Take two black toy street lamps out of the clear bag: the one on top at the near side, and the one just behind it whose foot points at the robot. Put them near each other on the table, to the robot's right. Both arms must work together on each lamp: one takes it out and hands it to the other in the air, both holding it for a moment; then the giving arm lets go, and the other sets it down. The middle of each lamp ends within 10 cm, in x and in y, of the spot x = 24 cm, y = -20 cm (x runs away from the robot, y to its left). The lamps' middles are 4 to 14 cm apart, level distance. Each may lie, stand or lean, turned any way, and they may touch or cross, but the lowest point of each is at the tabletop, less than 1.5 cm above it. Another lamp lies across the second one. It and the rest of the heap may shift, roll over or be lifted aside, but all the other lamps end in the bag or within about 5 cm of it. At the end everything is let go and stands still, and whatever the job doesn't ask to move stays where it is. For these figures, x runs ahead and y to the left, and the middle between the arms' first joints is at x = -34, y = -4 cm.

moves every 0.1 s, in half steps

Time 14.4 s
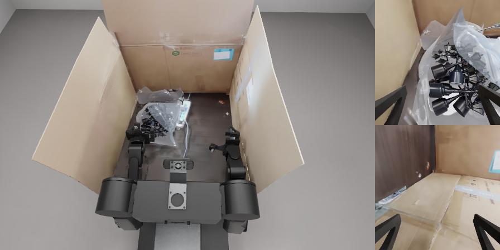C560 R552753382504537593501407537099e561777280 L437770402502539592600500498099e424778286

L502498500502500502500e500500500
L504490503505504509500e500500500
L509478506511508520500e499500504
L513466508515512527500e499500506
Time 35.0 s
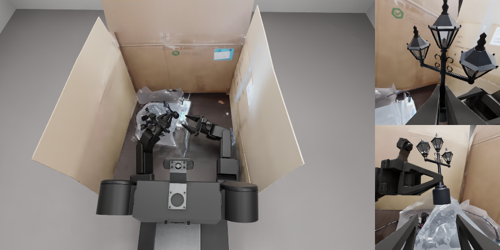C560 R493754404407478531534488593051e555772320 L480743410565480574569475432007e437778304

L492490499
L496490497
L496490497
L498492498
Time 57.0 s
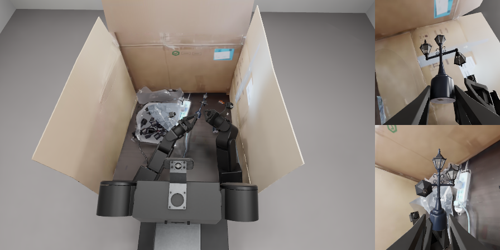C560 R522737405447537576562579505029e558773317 L512745406576473559493406467032e432775316

R492506513500496500491
R481516525496494499494
R475524536494494499500
R469528539492494501500
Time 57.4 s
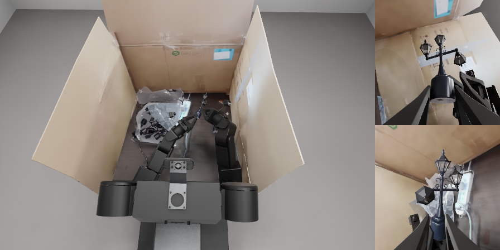C560 R519738409445538574563578507021e558772319 L512745406577473559493406467032e432775316

R471526536492496501500
R470522529493496503500
R470514519495494503500
R473514515495496503500
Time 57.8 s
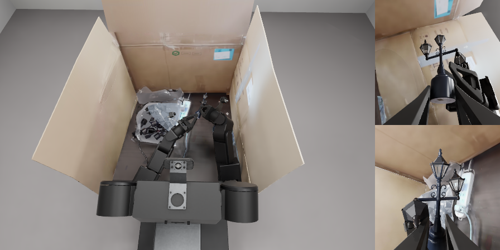C560 R517741414444540572563577506021e558771322 L512745406577473559493406467032e432775316

R477512514
R475510514
R473510514
R474508512 L503498496
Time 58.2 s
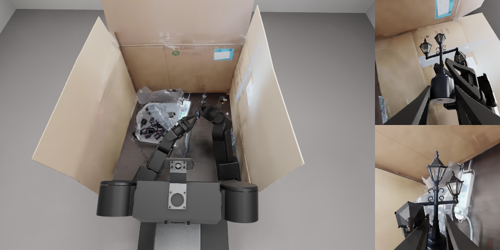C560 R515743416444540572563577506021e557770323 L511746406576474559493406467032e431775316

R474508512 L503498496
R476508510e492498509 L503496496
R476506508e494498509
R483504503
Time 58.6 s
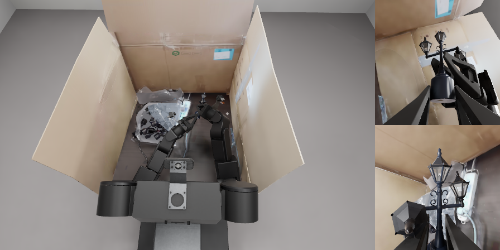C560 R512743418443540572562578507021e556770324 L511746406577474559493406467032e431775316

R493504503
R493504503
R493504503498498502479
R493504503498498502479
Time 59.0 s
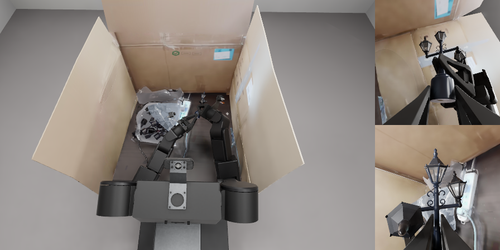C560 R513743418443540572562578506009e556770325 L511745406576473559493406467032e431775316

R496502501500498502491
R494500499500498502494
R494500499500500502494
R494500499500500502494
R494500499
R494500499
R496500499
R496500499
R496500499
R496500499
R494500499
R496500499
R494500499 L500500498500500500519
